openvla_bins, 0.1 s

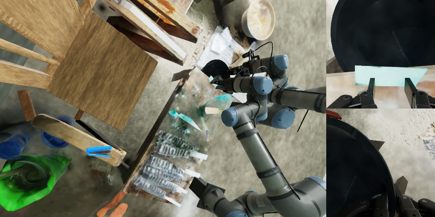R 392 -228 1109, -67 1 74, 68 -40 61, 12. L 295 -136 1011, -40 -13 91, 73 55 40, 44. Camera 1313, 39 14 -91

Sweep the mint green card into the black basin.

128 128 128 128 128 128 0 131 126 129 128 128 128 126
